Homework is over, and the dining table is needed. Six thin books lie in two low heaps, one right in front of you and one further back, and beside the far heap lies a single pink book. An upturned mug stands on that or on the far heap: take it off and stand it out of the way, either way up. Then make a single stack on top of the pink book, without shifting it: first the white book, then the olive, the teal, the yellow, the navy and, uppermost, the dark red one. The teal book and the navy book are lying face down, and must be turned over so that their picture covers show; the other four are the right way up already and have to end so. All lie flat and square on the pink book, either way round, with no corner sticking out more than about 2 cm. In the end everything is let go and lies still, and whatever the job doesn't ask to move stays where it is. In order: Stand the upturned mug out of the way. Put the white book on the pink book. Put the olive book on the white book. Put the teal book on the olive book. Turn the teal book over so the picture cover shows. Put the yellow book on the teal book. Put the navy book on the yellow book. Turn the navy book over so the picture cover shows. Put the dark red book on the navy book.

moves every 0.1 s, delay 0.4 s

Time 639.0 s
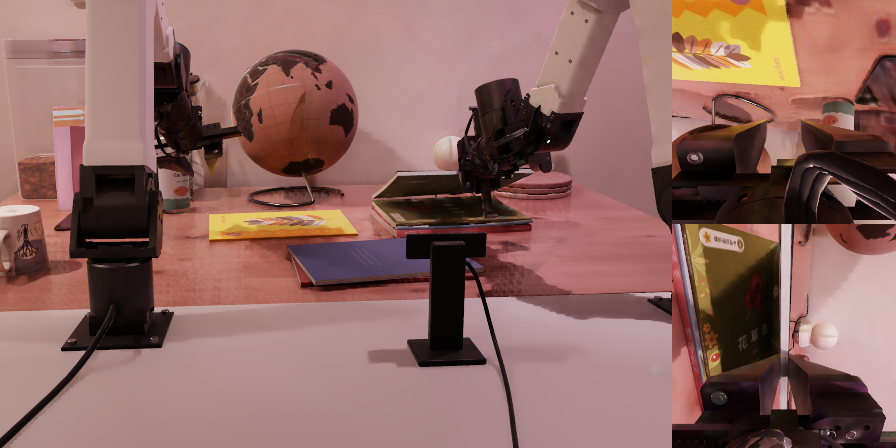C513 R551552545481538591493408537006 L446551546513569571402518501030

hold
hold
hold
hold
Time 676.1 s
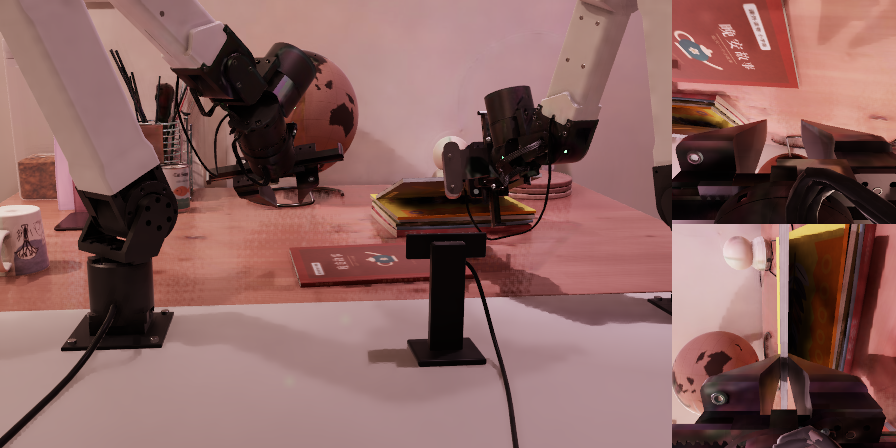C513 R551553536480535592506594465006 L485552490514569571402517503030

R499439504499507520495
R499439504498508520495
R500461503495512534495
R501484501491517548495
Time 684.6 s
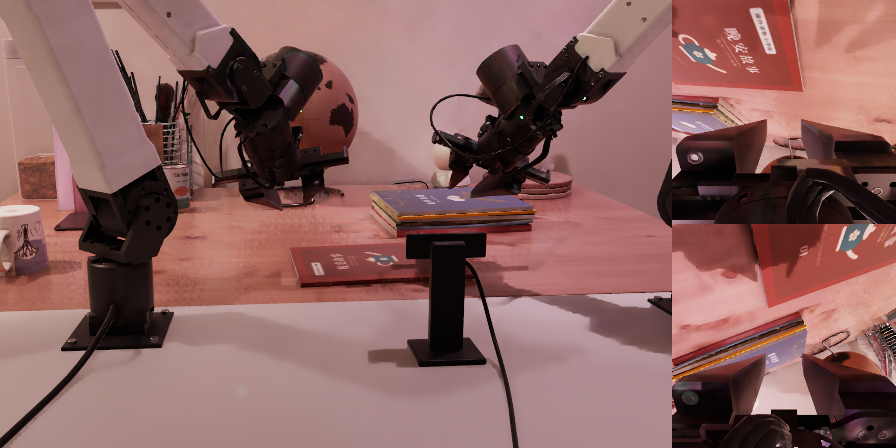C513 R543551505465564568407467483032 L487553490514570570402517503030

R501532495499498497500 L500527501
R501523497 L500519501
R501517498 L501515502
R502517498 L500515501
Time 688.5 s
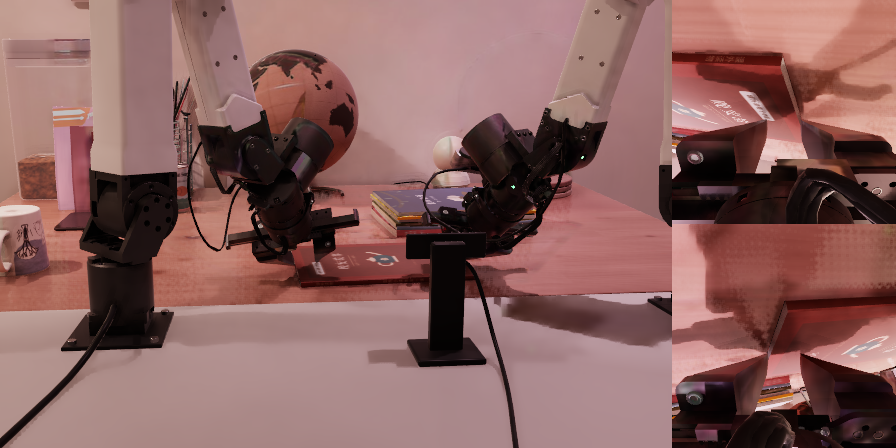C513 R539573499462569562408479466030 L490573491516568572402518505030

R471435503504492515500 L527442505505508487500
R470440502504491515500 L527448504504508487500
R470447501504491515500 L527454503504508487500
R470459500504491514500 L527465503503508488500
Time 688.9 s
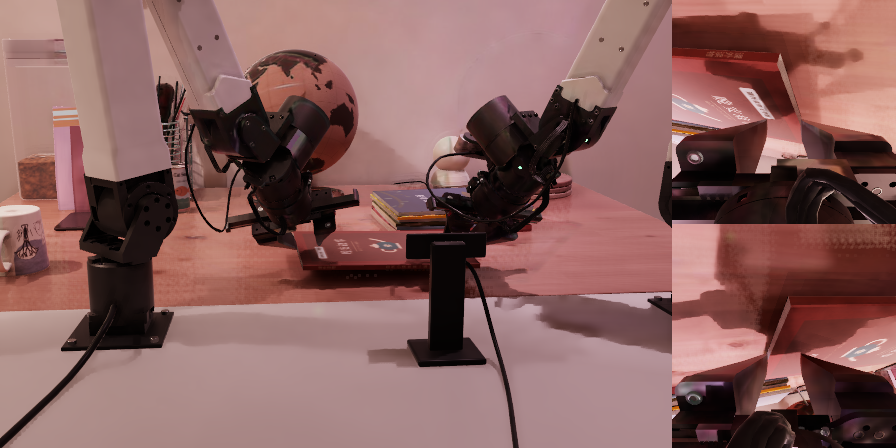C513 R540565497461570560409479465030 L491563491520567571403521507030

R470467500504491514500 L527474503503508488500
R470472501504491514500 L527479503503508487500
R470471502505492515500 L527479504504508487500
R470470502505492515500 L527478504504507487500
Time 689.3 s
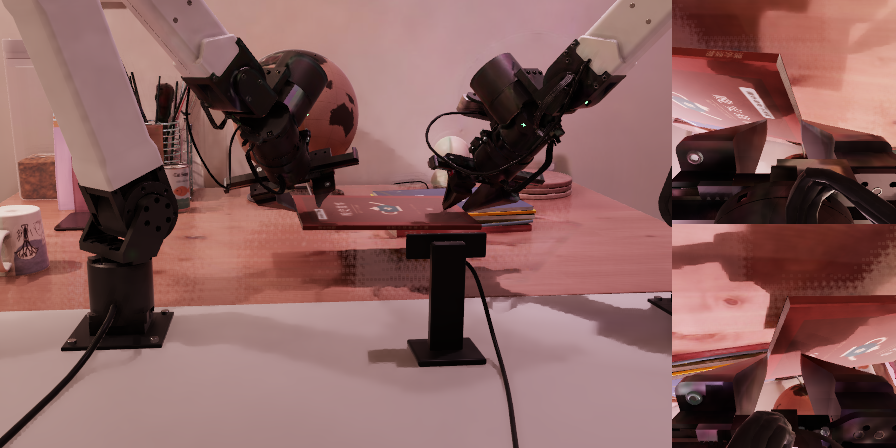C513 R540555498460569560409478465030 L491552491520567572403522508030

R470470502505492515500 L528478504505507487500
R470470502505492515500 L527478504505507487500
R470471502505492515500 L527478504505507487500
R471468510506493516500 L529479509504507487500
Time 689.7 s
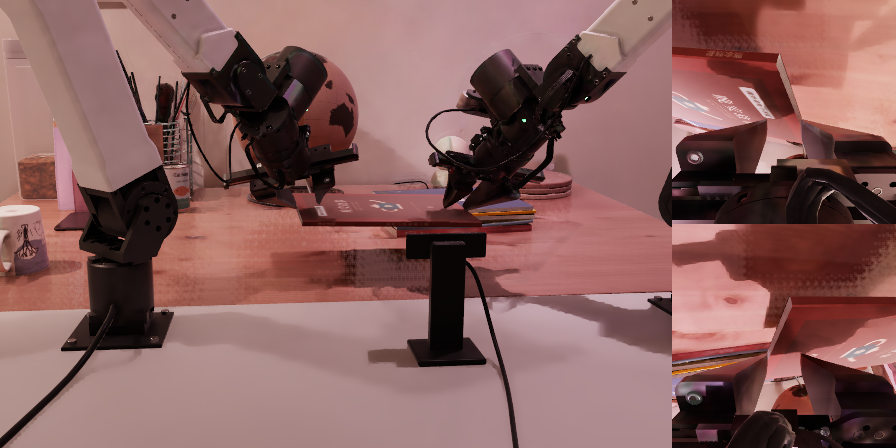C513 R540555497460570559409478465030 L491552491521567571403522508030

R472465518507493516500 L531480513503506487500
R477464528508492516500 L537478525504506487500
R482466535508490516500 L543475534506506486500
R485468538508489514500 L546473538507506485500
R486468538509488513500 L547473538507507486500
R485468535510488513500 L546473535506507486500
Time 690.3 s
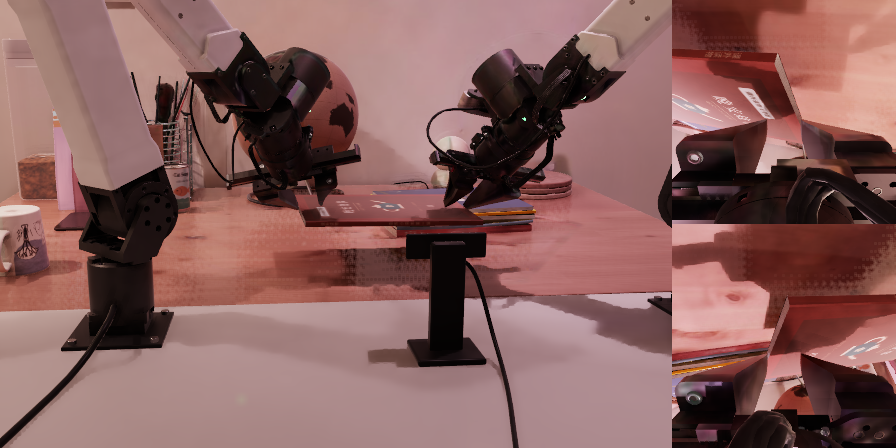C513 R541554502460570559409477466030 L493553494520569570403521507030

R486469535509488512500 L547475535506508486500
R486470536509487512500 L548476535505508486500
R485471533509487512500 L547476532505508487500
R486472532508487511500 L547477531505508487500
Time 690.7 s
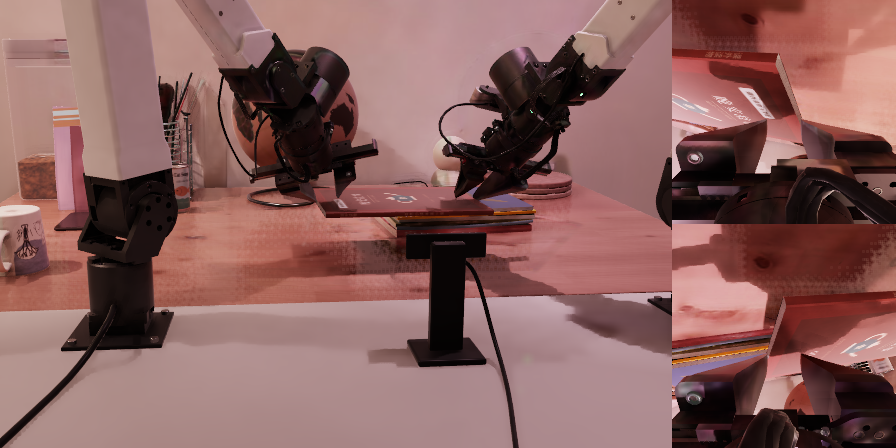C513 R547554515459569559409476465030 L499553507519568571403522505030

R487473534507486511500 L547479533504508488500
R486474531507486511500 L546480530504508488500
R485476530507486511500 L546481529503508488500
R487476532507486510500 L547482531503508489500
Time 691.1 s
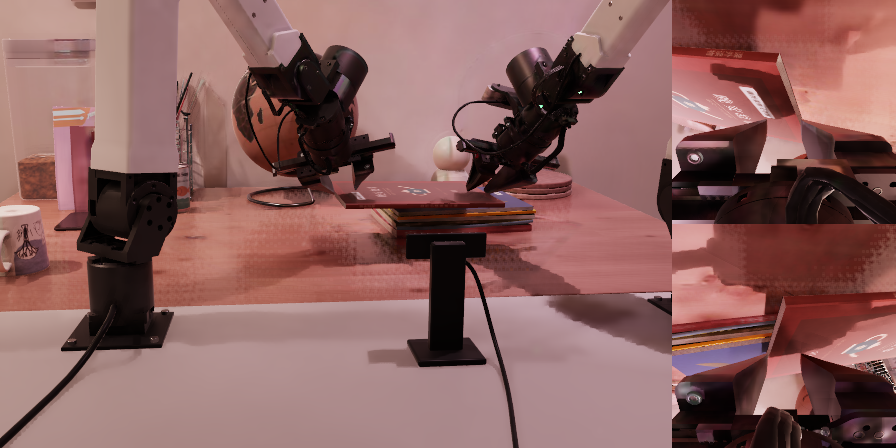C513 R553554527459569559410476465030 L505552518518567572403523504030

R485476529507487510500 L545481528503508489500
R485475530507487510500 L546480528504508488500
R486476533507487511500 L547480531504508488500
R485476531508487511500 L547479529504508488500
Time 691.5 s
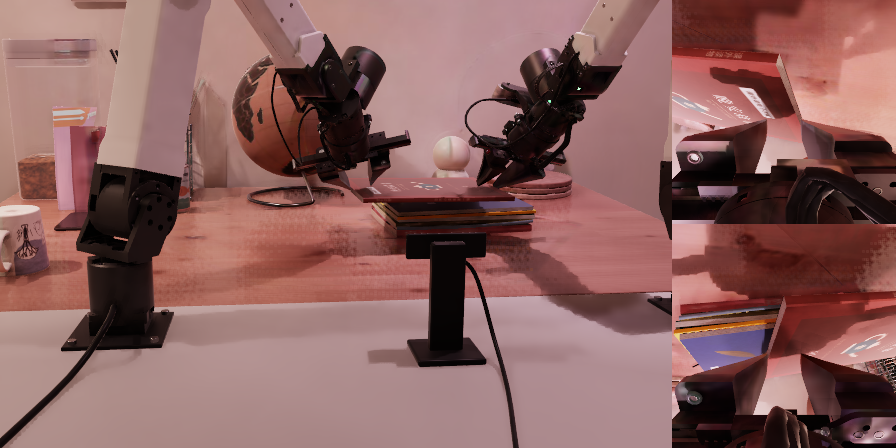C513 R560555539458570557410476463030 L511553530517568571403522502030

R483477528508487510500 L546481526504509488500
R482477526507487510500 L545482523504508488500
R481478523507487510500 L544482520504509488500
R478478518507487510500 L542482516504509489500
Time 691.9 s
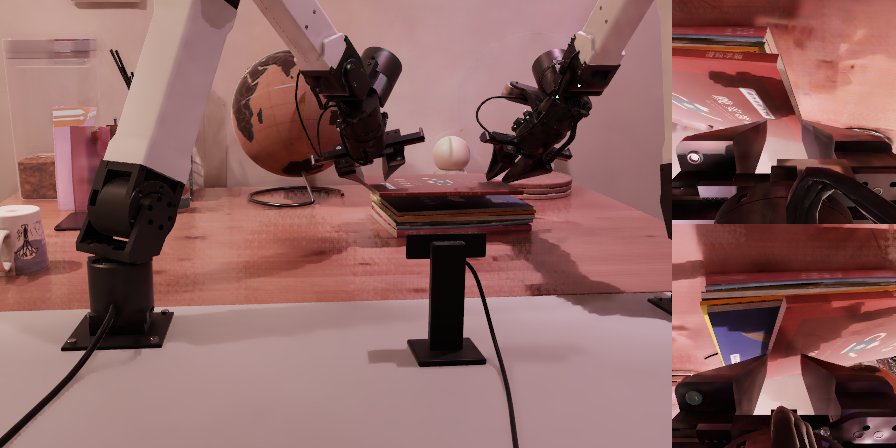C513 R565555550457570556411475463030 L517553540516568571402522501030

R474477511508487510500 L537481510504509488500
R473478509508487511500 L537482508504509488500
R473479510508488511500 L537482509505508488500
R474480511508488511500 L538483509505508488500
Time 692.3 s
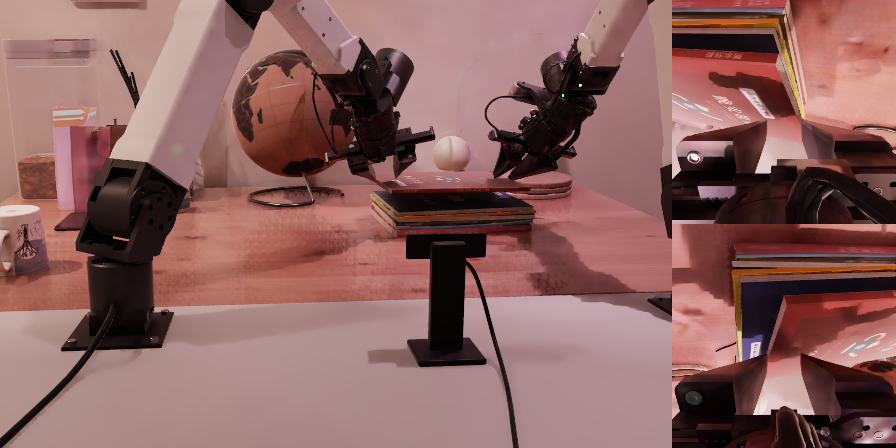C513 R569556558456571555411475462030 L521554548516569571402522501030

R473479510508488510500 L537482508505508488500
R473478510508488510500 L537481508505508488500
R472477508508488510500 L536481506505508488500
R471479507508488511500 L535482505505508488500
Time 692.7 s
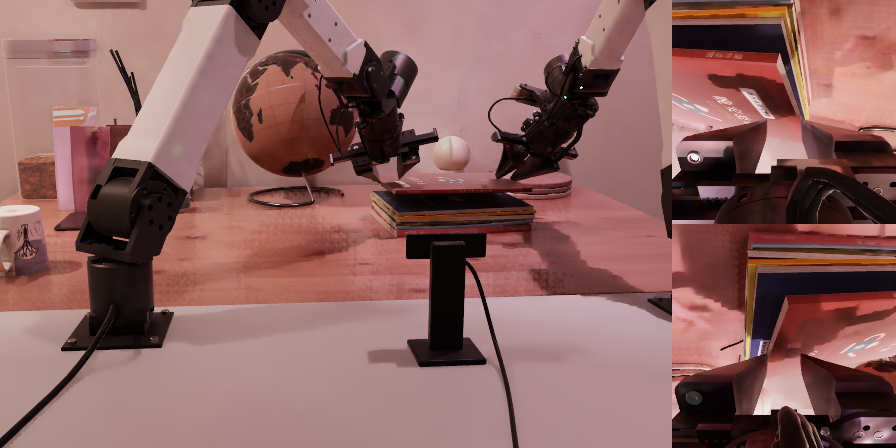C513 R571557561456571555411475461030 L523555551516569571402522500030

R470481506508488511500 L535484504505508488500
R470480506508488511500 L534482503505509488500
R469477505509488510500 L534479503506508487500
R470474505509488510500 L534478503506508487500
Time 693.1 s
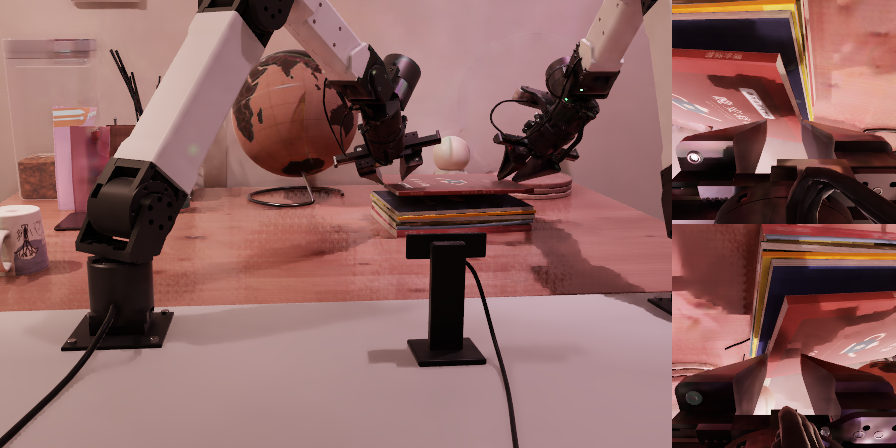C513 R572558563456571555411475461030 L524556553516569571402522500030

R470475505509488510500 L534478503506509487500
R470475504508488510500 L534478503506509487500
R470475503508488510500 L534478502506509487500
R470476503508489510500 L534478502505509488500
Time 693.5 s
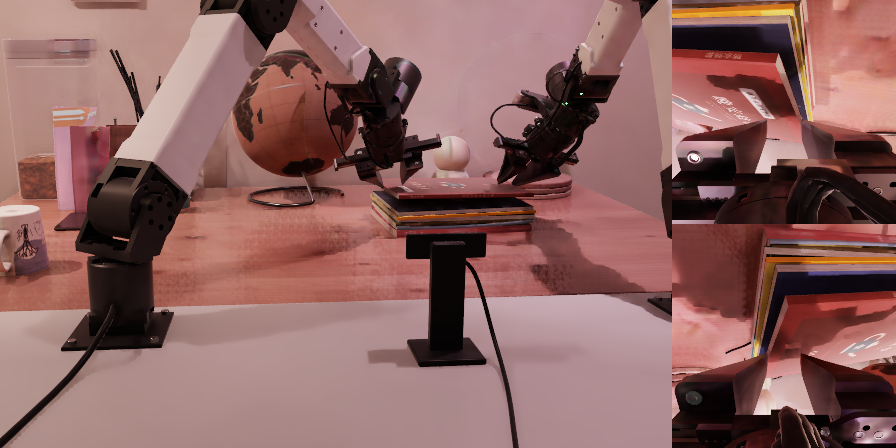C513 R572559563455571555412475461030 L524557553515569570402521500030

R470477503508489511500 L534479502505509488500
R470476503508489511500 L534479501505509488500
R470476503508489510500 L534479501505509488500
R470476503508488510500 L534479502505509488500
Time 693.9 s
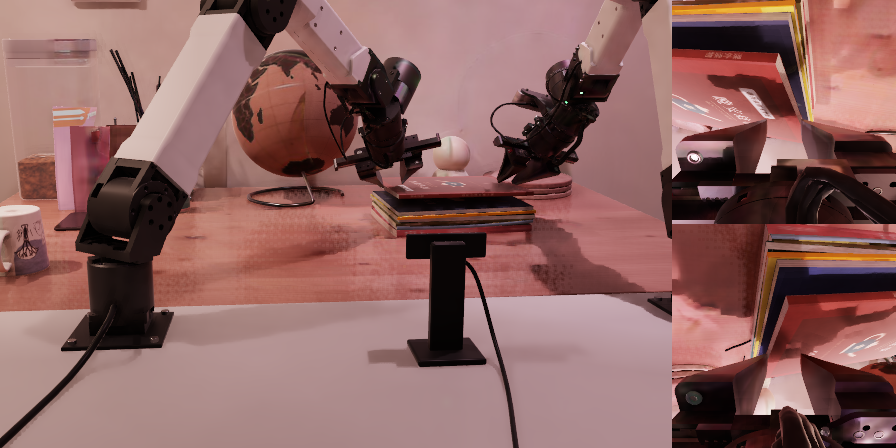C513 R572559564455571555412475460030 L524557553516569571402522500030

R470479503508489510500 L534482502505508488500
R470481504508489510500 L534484502505508488500
R470485505509489510500 L534489502505508488500
R469488505510489510500 L534493503505508488500
R471486506510490510500 L532491503506507489500
R474482506510490509500 L529488503505507489500
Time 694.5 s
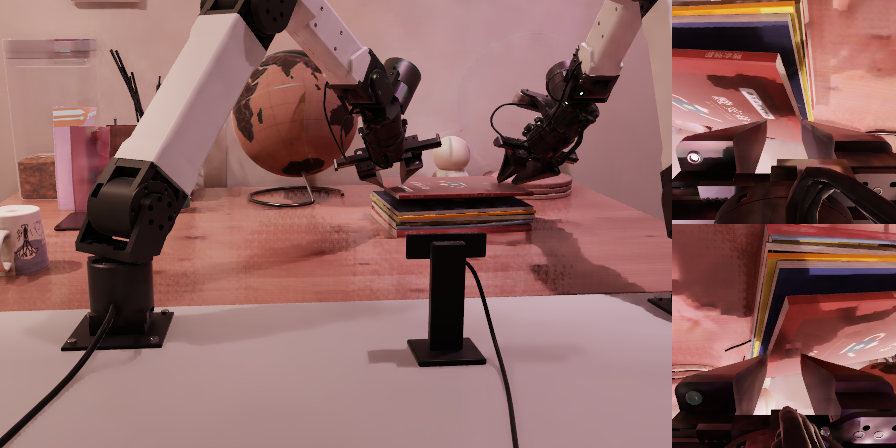C513 R572559564455571555412475460030 L524558553515569570402521500030

R487481510510494506500 L515489504504503493500
R500482514510498503500 L501495504503500497500
R509483514508500501500 L492494502503499498500
R517485514506502499500 L482492501502498500500
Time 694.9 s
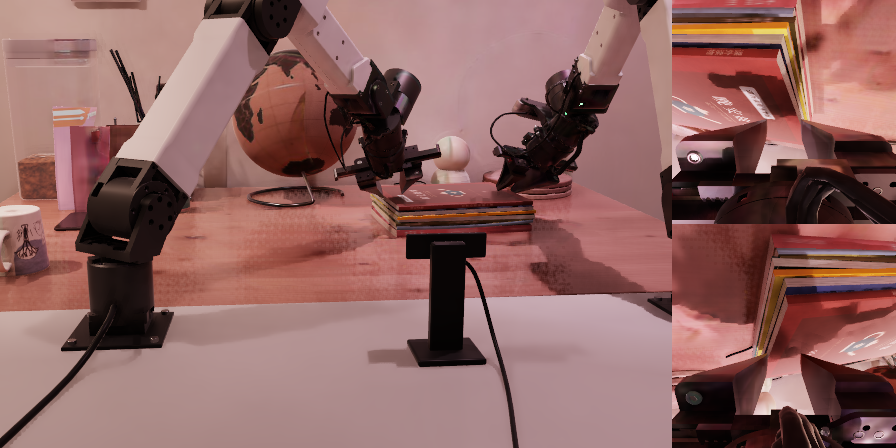C513 R572562564455569557412476460030 L524562553515570570402521500030

R518475510504502498500 L484477501502498501500
R514464507503502497500 L489463501502498501500
R512451499504501498500 L495450493503499500500
R515446493505500499500 L497446485504501498500
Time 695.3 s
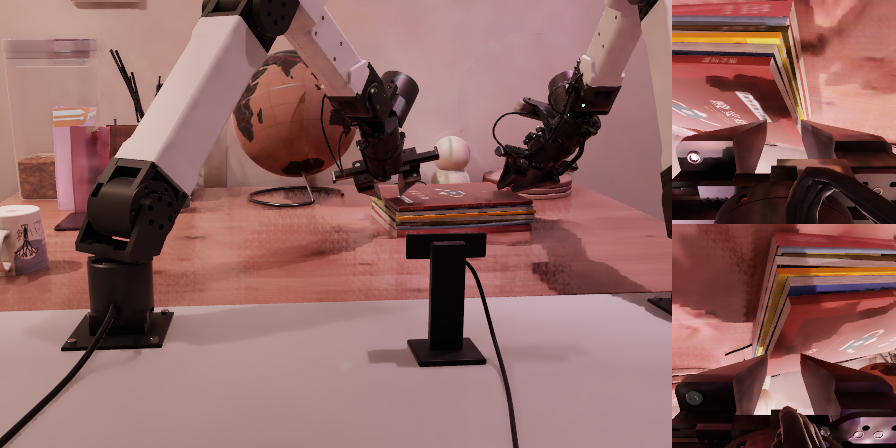C513 R574562564455569557412475460030 L521562552514570570402521500030

R521445487506500500500 L496447478504502497500
R522444484506499502500 L495450474503503497500
R516455489506498502500 L497462480503502497500
R510467495506498501500 L500471487503502496500
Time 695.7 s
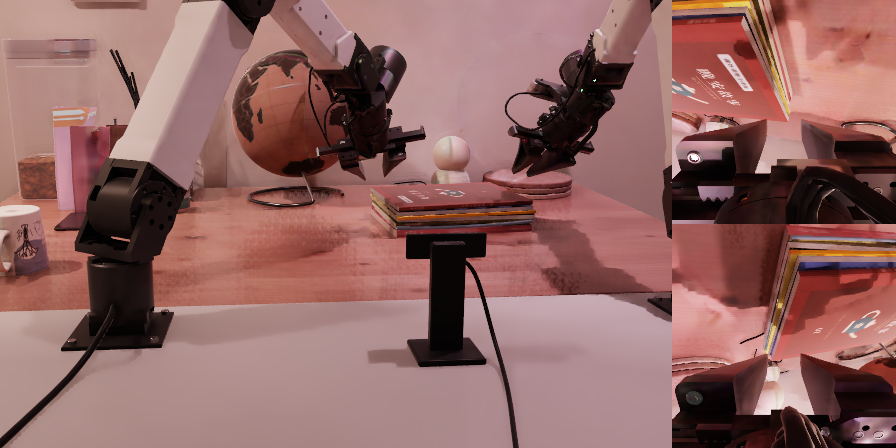C513 R580551560458572555410476463030 L516549548512571570402518498030

R503477503507498500500 L503484496502501497500
R502481508508499500500 L505489501502501497500
R500484511508499500500 L506490503503501497500
R500484512508499500500 L506489505503500496500
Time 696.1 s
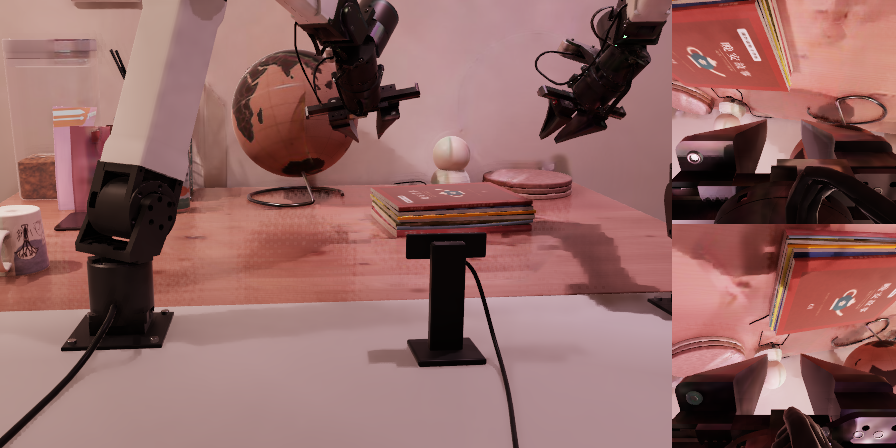C513 R586538552456572554411474463030 L513536539514570570402519501030

R500484512508499500500 L506489505503500496500
R500484512508499500500 L506489505503500496500
R500488509507500500500 L505492504503500497500
R501492506505500500500 L504494503503500498500
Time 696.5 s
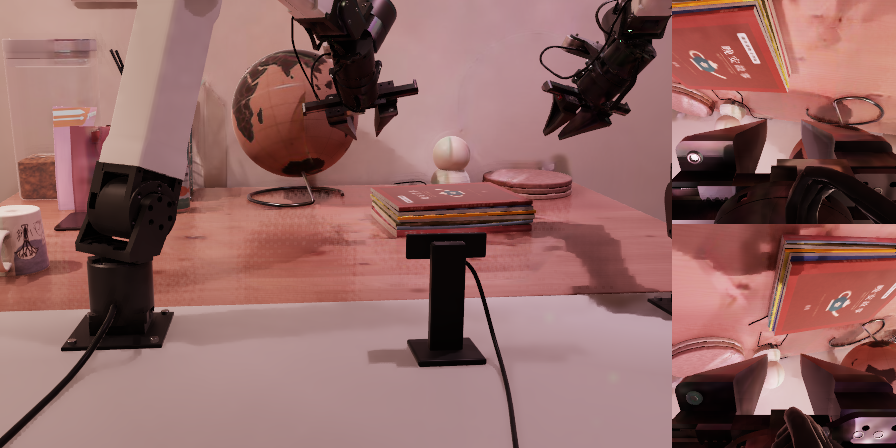C513 R587537552456572553411473463030 L512536538514571569402518501030

R500496503 L502496502
L500497501
hold
hold
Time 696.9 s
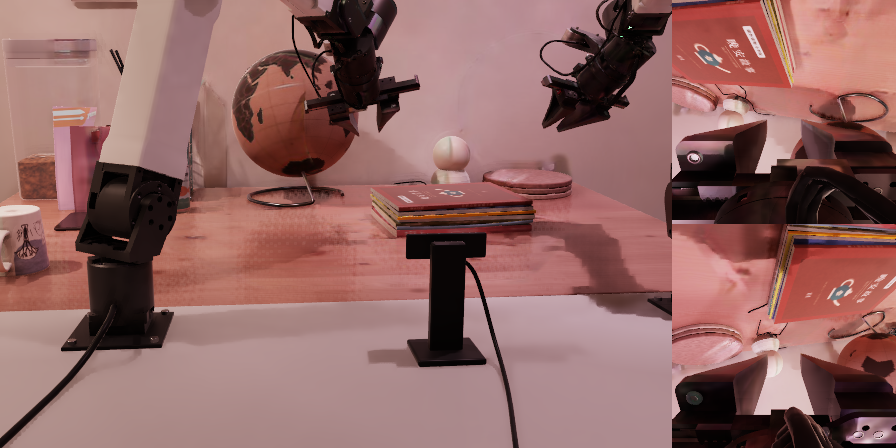C513 R587533554456568558411476460030 L514534539516569571402521502030

hold
hold
hold
hold
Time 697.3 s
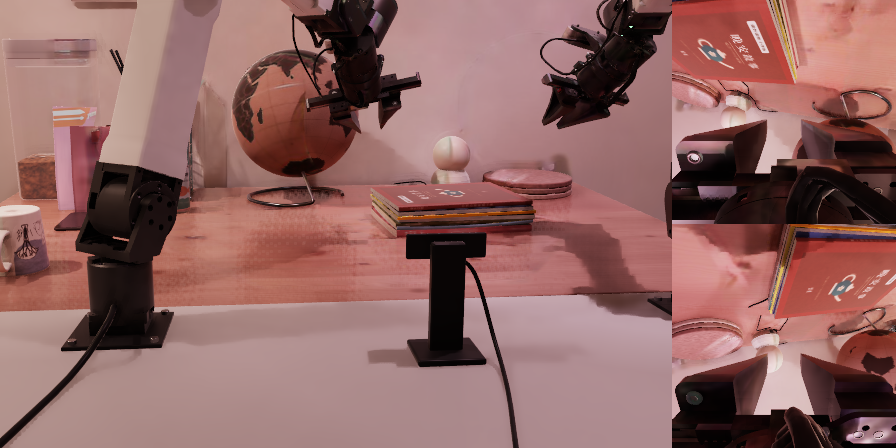C513 R587533555456568558411476460030 L514533539516568571402521502030

hold
hold
hold
hold
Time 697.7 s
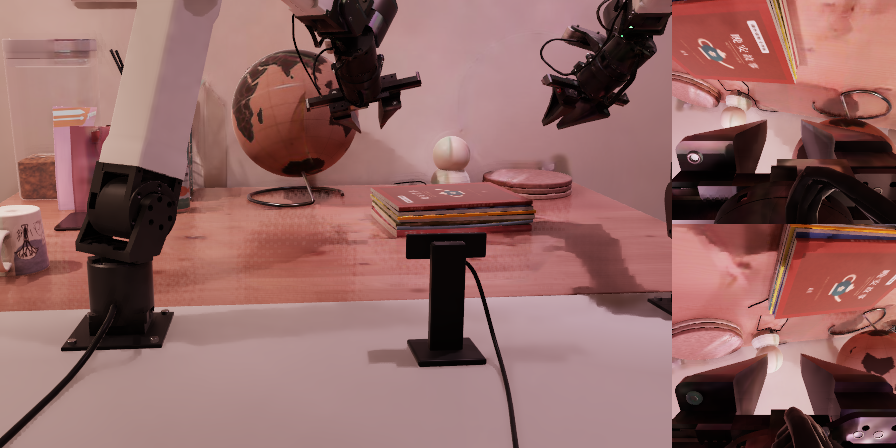C513 R587533555456568558411476460030 L514533539516568572402521502030

hold
hold
hold
hold
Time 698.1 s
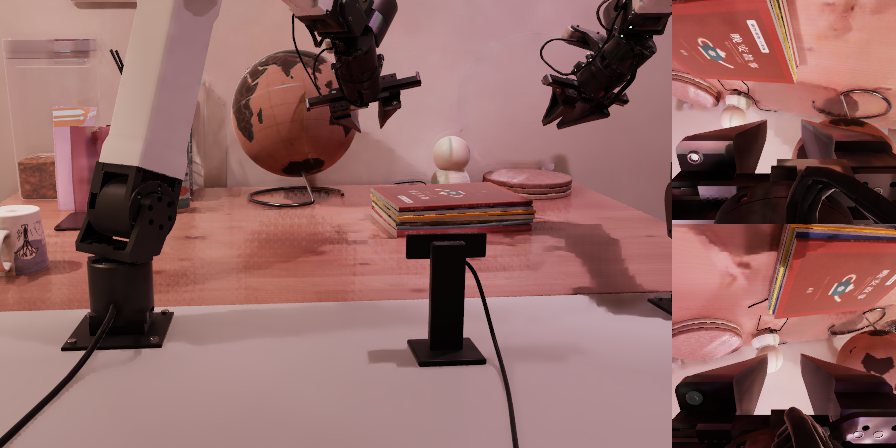C513 R587533555456568558411476460030 L514533539516568572402521502030

done
